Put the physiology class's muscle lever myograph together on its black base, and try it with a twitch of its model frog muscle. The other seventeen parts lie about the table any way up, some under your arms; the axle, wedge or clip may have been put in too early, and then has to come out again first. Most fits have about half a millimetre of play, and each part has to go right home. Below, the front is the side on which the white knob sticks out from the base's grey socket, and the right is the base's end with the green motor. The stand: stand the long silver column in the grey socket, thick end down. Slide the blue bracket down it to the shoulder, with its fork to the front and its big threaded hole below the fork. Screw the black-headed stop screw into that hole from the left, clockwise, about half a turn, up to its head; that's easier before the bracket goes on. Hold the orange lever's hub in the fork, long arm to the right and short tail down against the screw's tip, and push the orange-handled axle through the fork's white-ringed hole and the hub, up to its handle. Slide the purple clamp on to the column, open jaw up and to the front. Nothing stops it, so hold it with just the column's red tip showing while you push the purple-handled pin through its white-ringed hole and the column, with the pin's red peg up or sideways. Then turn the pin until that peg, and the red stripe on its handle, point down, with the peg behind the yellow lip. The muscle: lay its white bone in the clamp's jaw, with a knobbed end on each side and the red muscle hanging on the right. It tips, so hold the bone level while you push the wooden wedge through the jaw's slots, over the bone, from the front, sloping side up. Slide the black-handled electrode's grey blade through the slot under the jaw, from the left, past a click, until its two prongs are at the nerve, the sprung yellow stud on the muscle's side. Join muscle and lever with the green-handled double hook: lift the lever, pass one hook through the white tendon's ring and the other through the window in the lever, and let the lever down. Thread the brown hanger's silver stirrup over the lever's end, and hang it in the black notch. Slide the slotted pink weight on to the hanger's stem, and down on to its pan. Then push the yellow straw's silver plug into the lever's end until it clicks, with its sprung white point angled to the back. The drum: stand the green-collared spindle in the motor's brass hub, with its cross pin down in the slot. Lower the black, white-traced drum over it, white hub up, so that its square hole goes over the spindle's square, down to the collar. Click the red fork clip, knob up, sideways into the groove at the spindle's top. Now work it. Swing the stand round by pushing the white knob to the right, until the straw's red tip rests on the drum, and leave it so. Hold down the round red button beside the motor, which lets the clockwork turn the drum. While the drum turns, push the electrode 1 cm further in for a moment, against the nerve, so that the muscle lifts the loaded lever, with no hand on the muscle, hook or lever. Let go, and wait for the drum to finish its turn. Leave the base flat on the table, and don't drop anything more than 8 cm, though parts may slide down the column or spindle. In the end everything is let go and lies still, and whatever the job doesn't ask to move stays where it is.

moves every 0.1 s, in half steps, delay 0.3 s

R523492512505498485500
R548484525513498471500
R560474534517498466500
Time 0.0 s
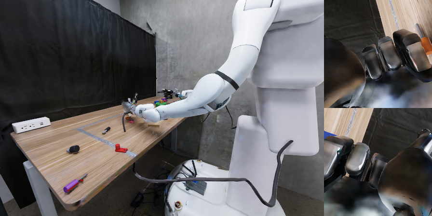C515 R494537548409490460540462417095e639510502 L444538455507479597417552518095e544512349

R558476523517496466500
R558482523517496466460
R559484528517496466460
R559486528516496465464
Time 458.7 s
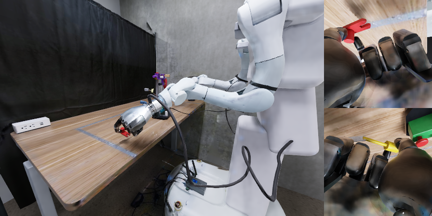C515 R519551539445583489523503403013e651514492 L455558373450576541453516413012e594520364

R478456448505472504490 L521484558517522509491
R479460454505476504490 L520490544513518506491
R486466453507476503490 L524490539513516506491e520490460
R488466444507472503490 L528486551516520507491e521488453
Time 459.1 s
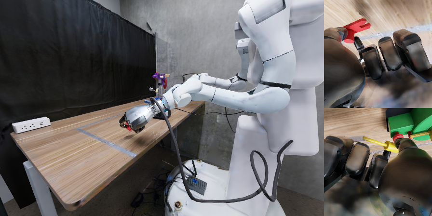C515 R514544528446582480542506410013e654511497 L459555386454567558438523425012e600519356

R490466448504474502490 L529488548511518507491
R493472450505476501490 L531488551513518506491
R496474446507474500490 L534486557517520506491
R495476445505474501490 L535488551516518504491
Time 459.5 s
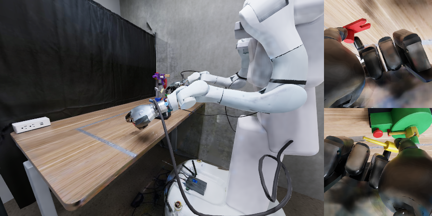C515 R513540520449582474555508417013e656509500 L464553394459560569429527435012e605517351

R498482445506474499490 L537490546516518504491e515488470
R501486443506474499490 L542488550516518504491e513486467
R499486444506474499490 L539490546514518503491
R500494442505474497490 L544488550516518504491
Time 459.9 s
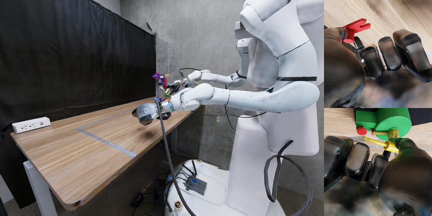C515 R513537511455584470568510428013e657505504 L471550406467548581420532449012e609514348

R502498441505474497490 L549486550518518503491
R504500441505474497490 L549490547517518501491
R498504438505478497490 L548488546515518502491e505490474
R493506434505480497490 L553486545518520503491e501490471
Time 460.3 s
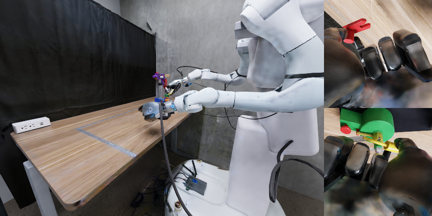C515 R514537500463586465580510441013e657503508 L479546416477537590414534463012e611512343

R491508431503482498490 L552488544518518503491
R492500456503488501490 L555488541517518501491
R494494478501494502490 L558486542519520500491
R496492493 L555486537517518501491
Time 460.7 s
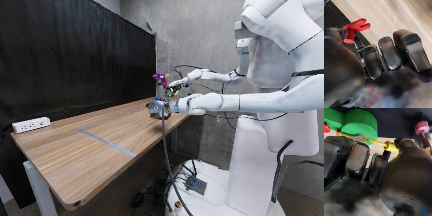C515 R514540489471589464587509452013e655502509 L489542425488525596409536480012e613510339

R497492495 L555488533517518501491
R499492494 L560484534522520501491e492496479
R498492492 L552488529519518500491e489498481
R497494495 L552492525516516500491
